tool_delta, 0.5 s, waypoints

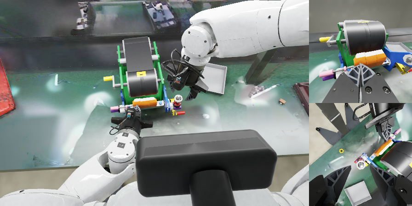R 95 632 411, -13 99 -6, -80 -7 60, 51. L -70 741 407, 10 42 90, 99 1 -12, 0. Camera 872, 0 87 50, 100 0 0

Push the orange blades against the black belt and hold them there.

R500500500500500500501 L509498507500501500500
